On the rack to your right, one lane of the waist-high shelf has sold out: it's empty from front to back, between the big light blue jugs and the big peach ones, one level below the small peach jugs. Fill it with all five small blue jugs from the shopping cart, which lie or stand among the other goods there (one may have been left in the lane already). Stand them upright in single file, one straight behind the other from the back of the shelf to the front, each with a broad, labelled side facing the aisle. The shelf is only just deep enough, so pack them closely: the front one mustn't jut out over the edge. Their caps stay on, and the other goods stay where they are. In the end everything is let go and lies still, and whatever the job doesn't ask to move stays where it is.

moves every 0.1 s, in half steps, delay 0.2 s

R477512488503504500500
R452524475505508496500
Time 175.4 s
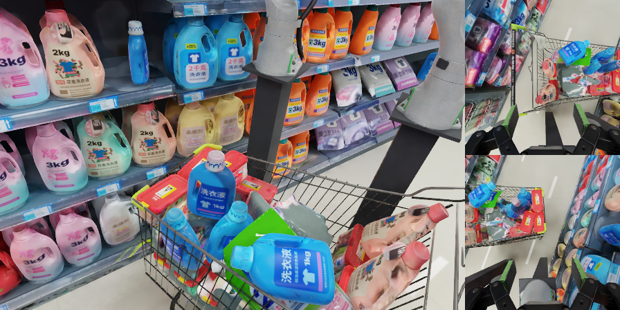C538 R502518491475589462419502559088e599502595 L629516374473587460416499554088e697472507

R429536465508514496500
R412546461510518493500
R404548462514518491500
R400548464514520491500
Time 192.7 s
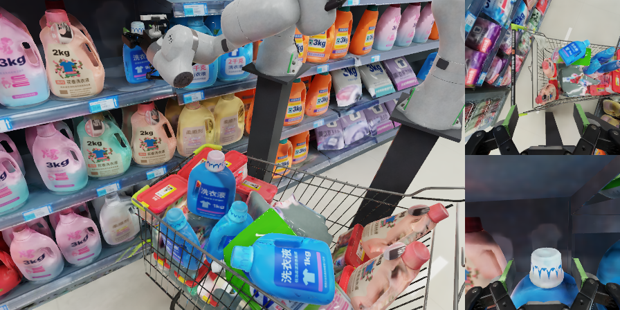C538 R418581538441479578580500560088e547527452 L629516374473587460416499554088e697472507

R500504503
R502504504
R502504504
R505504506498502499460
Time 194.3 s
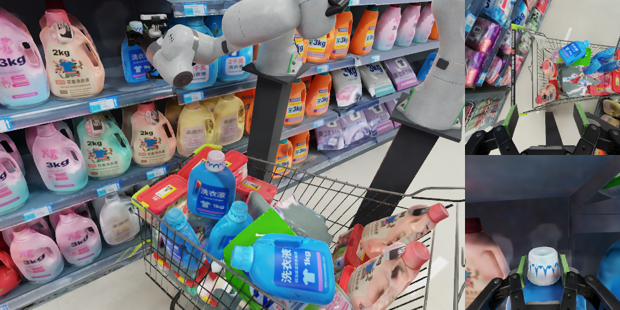C538 R417581540441481579580501560053e546530453 L629516374473587460416499554088e697472507

R436444592512514507490
R425444589514514508490
R420444583516512509490
R416444578516510509490
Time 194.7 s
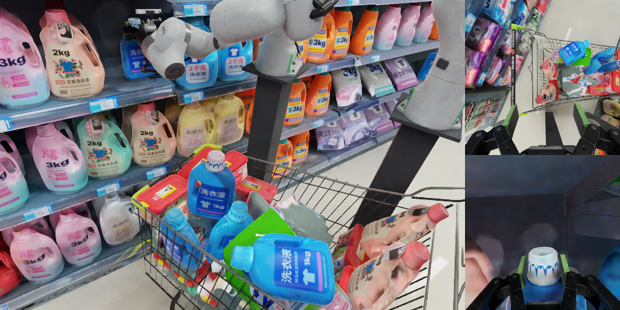C538 R412581552447483583584501554053e537532454 L629516374473587460416499554088e697472507

R416444575519510509490
R419444574519510509490
R419444574519510509490e398510542
R419444577517510507490e396502548
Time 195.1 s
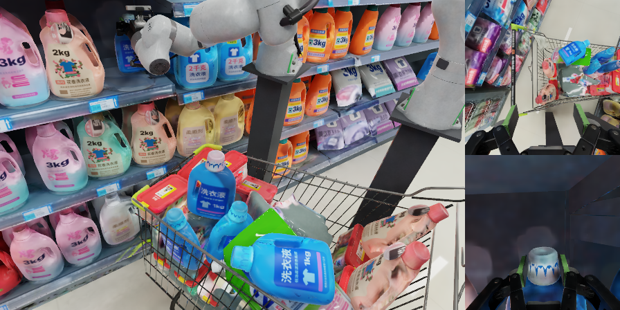C538 R403580564452481586587501549053e523536458 L629516374473587460416499554088e697472507

R419444577517510507490
R424444573517508507490
R430446565519506509490
R438446554520504507490e425490549
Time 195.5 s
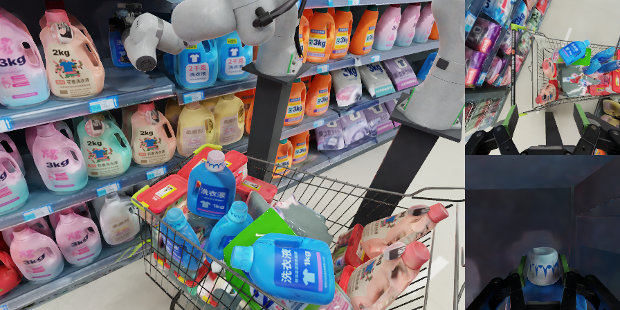C538 R394580576458479588590501543053e510539464 L629516374473587460416499554088e697472507

R446446540520502507490e437484543
R455448531519502509490
R462448525516502509490
R469448515513500509490
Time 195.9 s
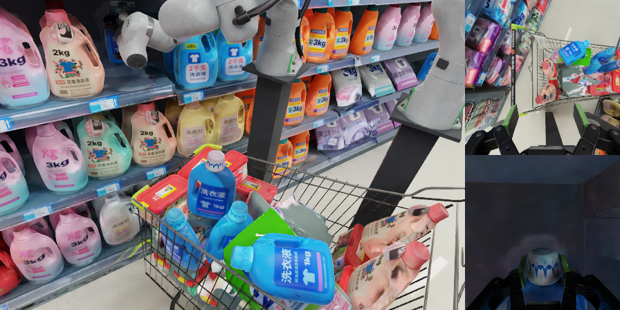C538 R388580584460476588591499541053e501540470 L629516374473587460416499554088e697472507

R475448511514498508490e467468521
R475450511514498508490e469466522
R477450515513500509490
R477450518510502510490
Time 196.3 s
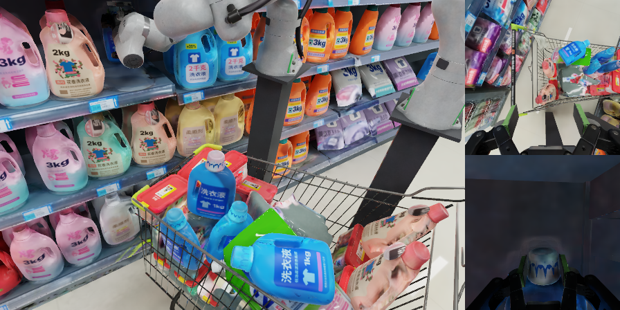C538 R385580586460473588591498541053e498540473 L629516374473587460416499554088e697472507

R474452518509500509490
R478452514507500508490
R481452509507500508490e473456517
R484452505506500509490e477456515
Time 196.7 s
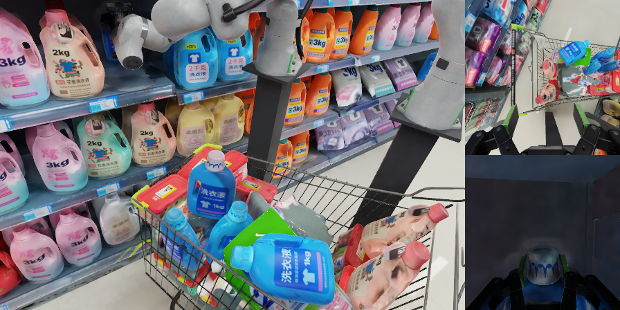C538 R384580588461472587591498540053e496540475 L629516374473587460416499554088e697472507

R486452502506500509490
R488452503504500508490
R489452502504500508490
R490452503501502508490
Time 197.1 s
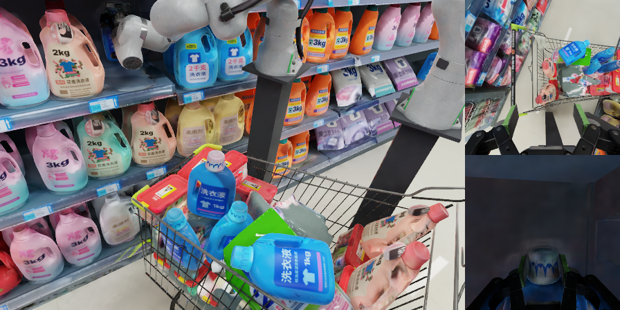C538 R383580589460470587591497541053e494539476 L629516374473587460416499554088e697472507

R492454501502502507490
R492458497
R496470495
R499484494
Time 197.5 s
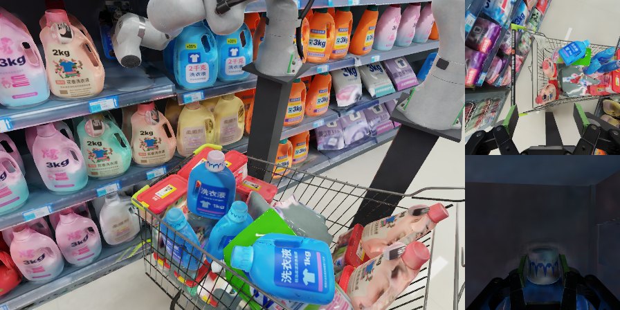C538 R382576590461469587591500540053e493536477 L629516374473587460416499554088e697472507

R501496498
hold
R503504500
R503504500
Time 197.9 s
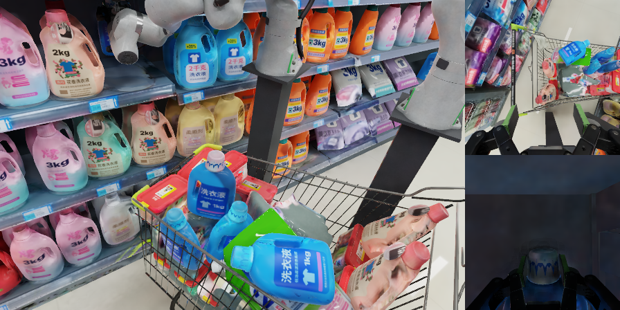C538 R382574589462469587592501540053e492533477 L629516374473587460416499554088e697472507

R503516500
R501526498
R500532497
R498530499
R495526496e492512511
R492522497e488508513
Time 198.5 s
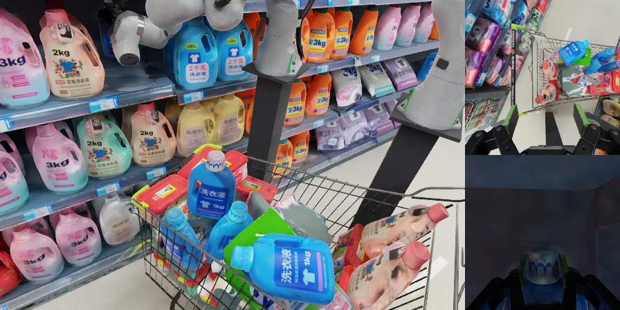C538 R383577589462469587592499540053e492534477 L629516374473587460416499554088e697472507

R490522497
R487522498
R487516498
R487512498
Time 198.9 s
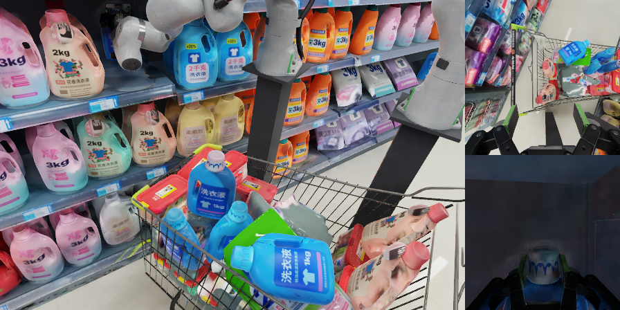C538 R383580589462468587592499540053e491535478 L629516374473587460416499554088e697472507

R490512497e490500510
R490512497e490500510
R492512497
R494510498497500500536
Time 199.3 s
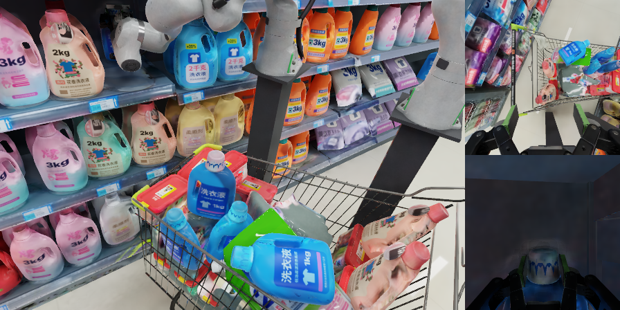C538 R383580589462467586591499540053e491535479 L629516374473587460416499554088e697472507

R496508499497500500536
R497508500496500499536
R499516502494500498526
R502526504492500497513
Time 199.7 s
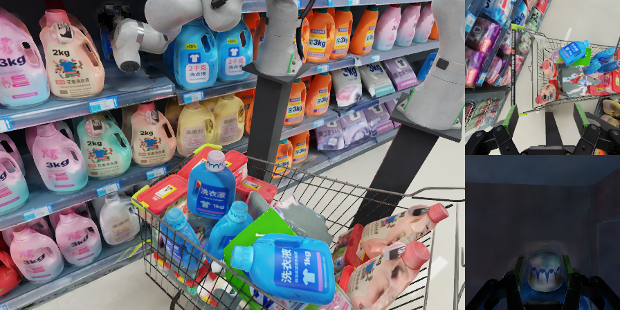C538 R382578589462464585591500540075e490535479 L629516374473587460416499554088e697472507

R506530502491500496500
R506532502491500496500
R504532501491500496500
R506528502494500495500
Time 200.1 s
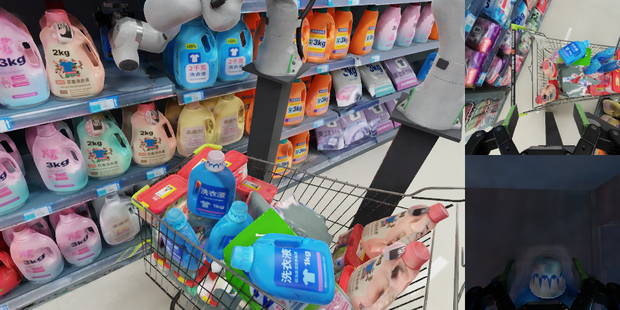C538 R381577589462464585591501541088e490535480 L629516374473587460416499554088e697472507

R506518502
R504508501
R503502502
R503498502
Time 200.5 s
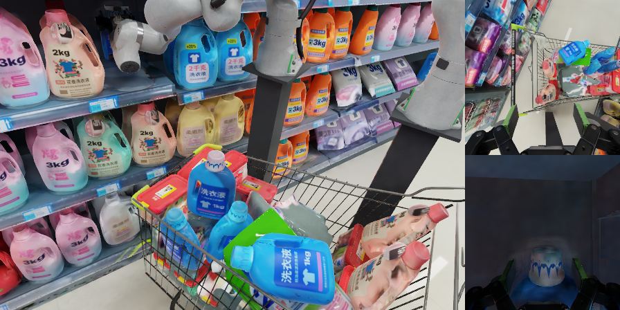C538 R381581589461467586591500541088e490535480 L629516374473587460416499554088e697472507

R503498502
R504496501
R520496475
R537496450
R551494426
R564490408
R572486404
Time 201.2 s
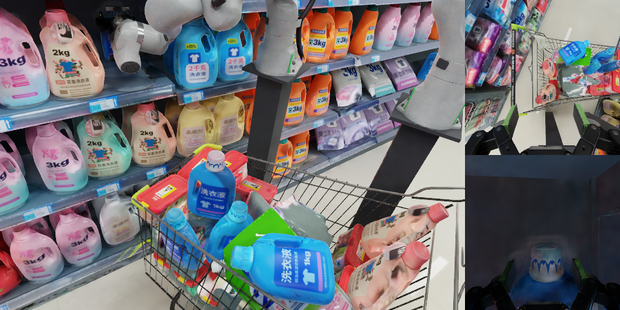C538 R383582585460468586591500542088e492534477 L629516374473587460416499554088e697472507

R577486408
R578486416500506503500
R577486422500506503500
R577484425500508503500
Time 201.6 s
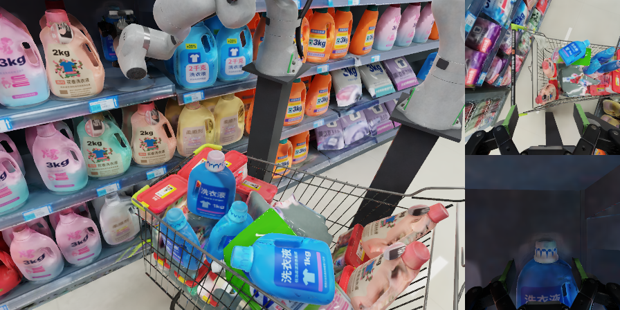C538 R391582570458468585590499544088e501530470 L629516374473587460416499554088e697472507

R575484424502508501500
R575484424502508501500e573480457
R575484424502508501500e577484459
R574482423503508500500
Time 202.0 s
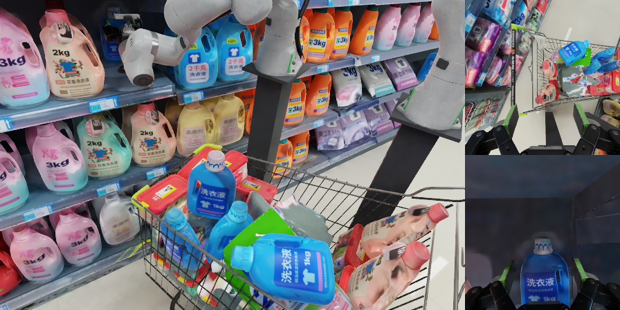C538 R399582558459469585590501544088e510526463 L629516374473587460416499554088e697472507

R574480423504508501500
R573482424503508500500
R573482427500508500500e577484472
R573482427498510499500e578484475
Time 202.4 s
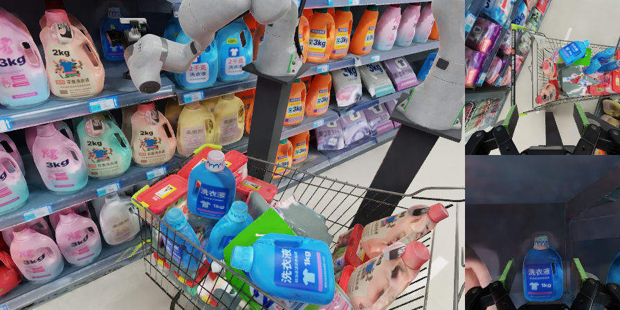C538 R407581545458468585590500544088e520523459 L629516374473587460416499554088e697472507

R573480427497508498500
R571478426497508498500
R572480429494508495500
R572482429489510495500
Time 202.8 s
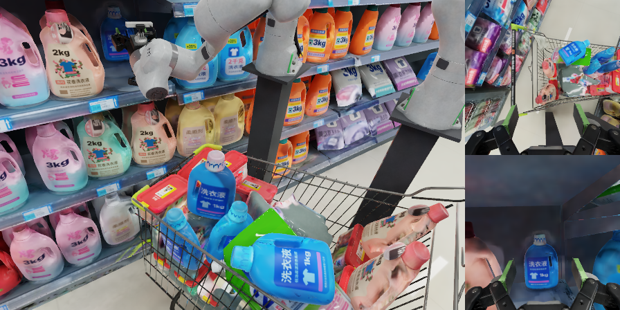C538 R415581532458470585590500544088e530520455 L629516374473587460416499554088e697472507

R571484430483510493500e563436499
R572484431480510490500e560430502
R572486431478510489500
R572488431477512488500
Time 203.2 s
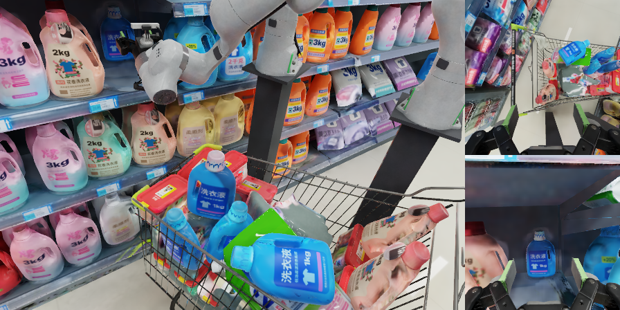C538 R423580520457477587590501544088e538513455 L629516374473587460416499554088e697472507

R571490430475512487500
R569498432472514487500
R569504432472516487500
R568508431473516486500
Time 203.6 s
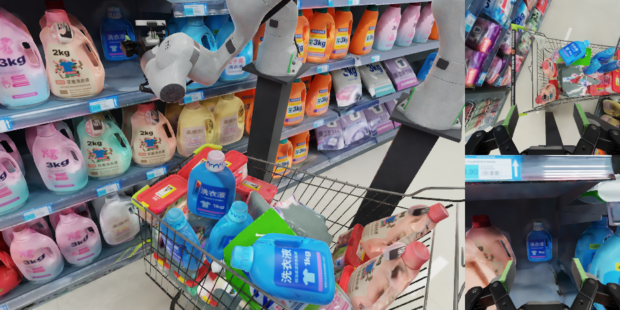C538 R431580507457490590590501543088e545503456 L629516374473587460416499554088e697472507

R566514427473516486500
R562518422473516486500
R561520420475518487500
R559522419475518487500
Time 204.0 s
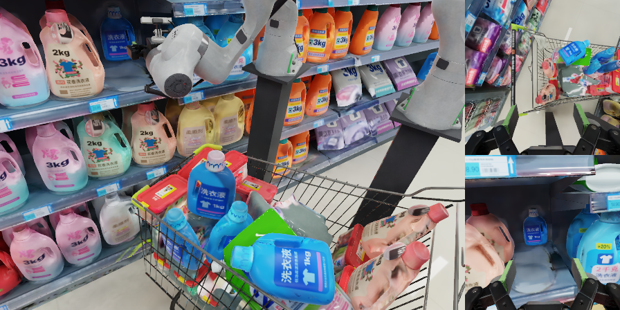C538 R439582496461505592592501539088e547495459 L629516374473587460416499554088e697472507

R559522419477518488500
R559524419477518488500
R559526419477518488500
R557528418475518487500
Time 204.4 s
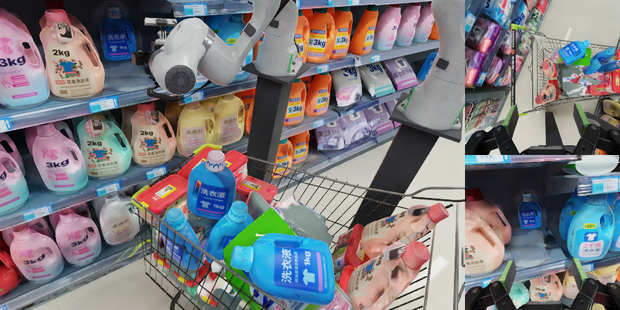C538 R447586484466519592594502534088e548491461 L629516374473587460416499554088e697472507

R556530420475518487500
R556530420475518487500
R556530420475518487500
R557530418475518487500
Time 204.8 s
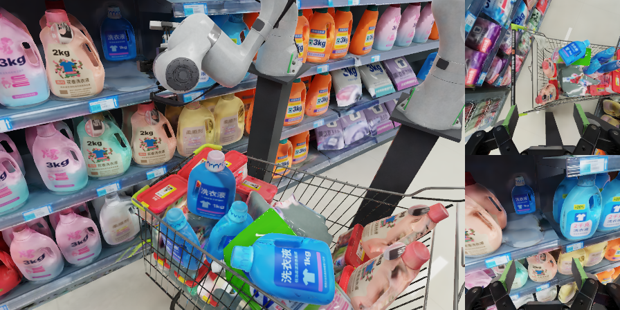C538 R455589471472533590596503529088e548489462 L629516374473587460416499554088e697472507

R559532419475518487500
R560534418474518488500e479498502
R562534419474518488500e479500502
R562534419474518491500
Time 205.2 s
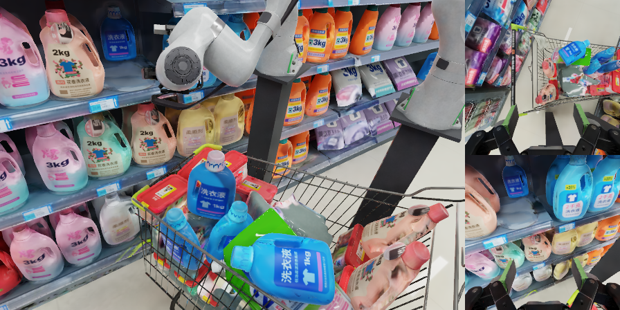C538 R461593459478546586597502524088e547487462 L629516374473587460416499554088e697472507

R563534417474518491500
R565534418474518491500
R565538418474518491500
R563540417474518491500
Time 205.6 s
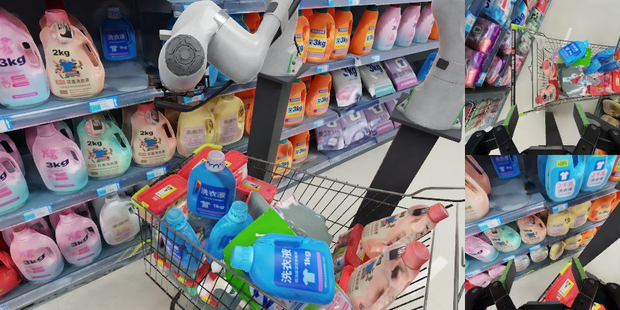C538 R469597446484559579598502518088e545486463 L629516374473587460416499554088e697472507

R561542416474518491500
R560544415474516491500
R560544415473516493500
R561544416473516493500
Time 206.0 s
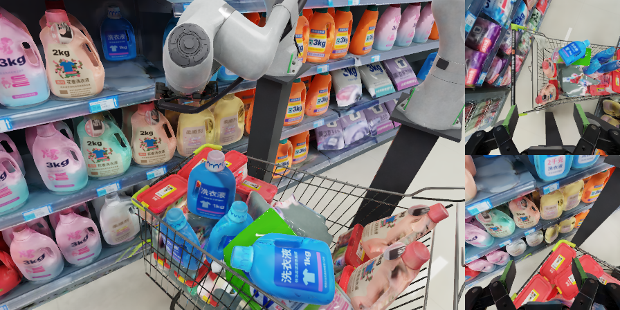C538 R476600434490569571599502512088e545486463 L629516374473587460416499554088e697472507

R564544416473516493500
R564544416473516493500
R564544416476516492500
R562544419476516492500e513526485
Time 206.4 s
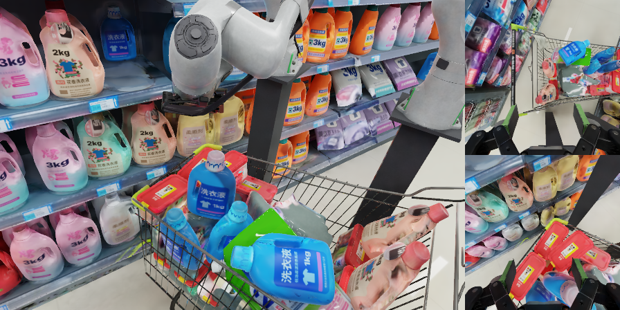C538 R483604421494579561600503507088e545486463 L629516374473587460416499554088e697472507

R557542425478514494500e516528485
R548542434481512496500
R542542446487510498500
R535540459491508499500
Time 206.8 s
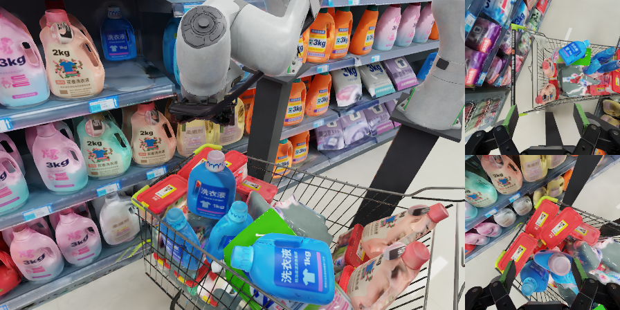C538 R491607409499587549600501501088e546487463 L629516374473587460416499554088e697472507

R530540465494506498500
R527540470495506496500e525540479
R526542474495506496500e528542478
R522542476
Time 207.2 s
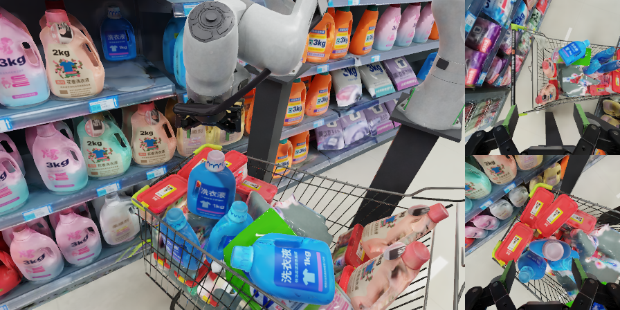C538 R494608404501590544600501498088e548487463 L629516374473587460416499554088e697472507

R516542477497500500500
R515542479
R514542478498500499500
R512538484
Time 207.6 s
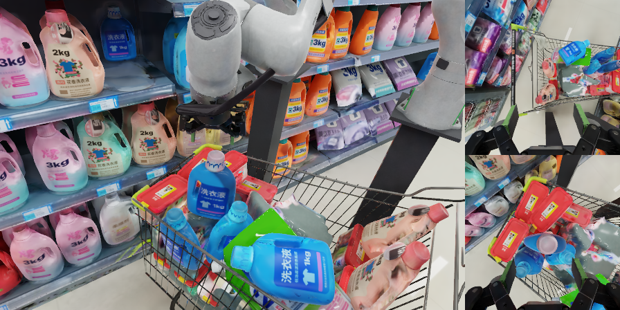C538 R497609401502591541600500496088e549487462 L629516374473587460416499554088e697472507

R508538489e526546477
R506536492e526546477
R505536494
R506536495
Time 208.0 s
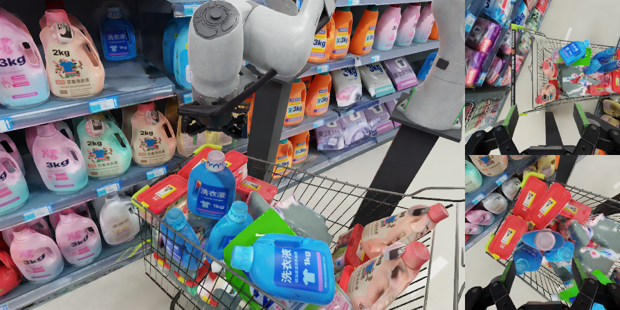C538 R497609399503592539600500494088e550488462 L629516374473587460416499554088e697472507

R508534496
R504532501
R501526506
R498520506
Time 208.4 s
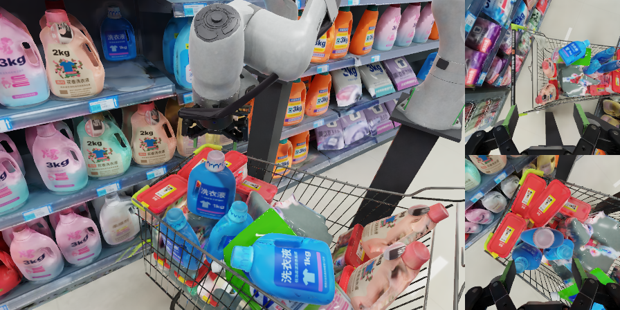C538 R498611398502592539600499495088e552491461 L629516374473587460416499554088e697472507

R498512506
R499502504
R500496503
R502492501
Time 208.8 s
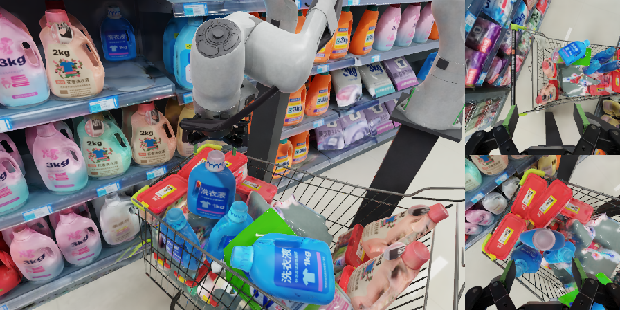C538 R498614398502591541600500496088e553494459 L629516374473587460416499554088e697472507

R503494502
R503496502
R505496504
R505496504
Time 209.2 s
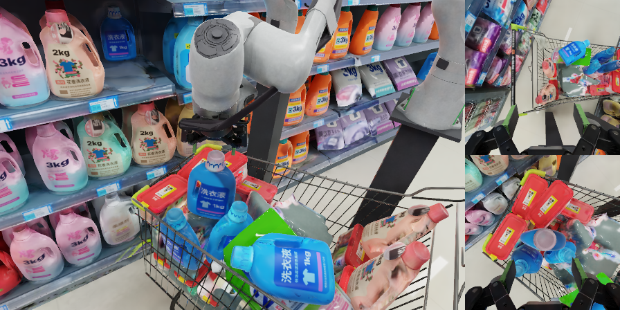C538 R498614398502591541600500496088e553494459 L629516374473587460416499554088e697472507

R505496504
R505496504
R505496504
R505496504
R505498504
R504498505
R503500502
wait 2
